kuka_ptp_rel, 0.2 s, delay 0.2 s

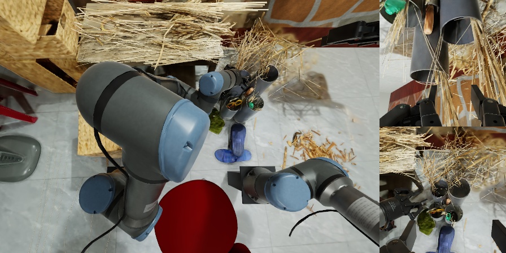R joints -72 -53 -111 -76 82 15, 375 -358 859, 51 2 -86, 2 -100 -2, 88. L joints -122 -126 -113 19 74 -168, 498 -245 512, 49 -61 -62, 79 62 0, 42. Camera 82 14 1183, 24 -1 -97, 0 -100 1

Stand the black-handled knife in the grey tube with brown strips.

L: PTP_REL {A1 2.89, A2 0.73, A3 3.14, A4 -6.87, A5 1.99, A6 6.44}
L: GRIP(41.5)
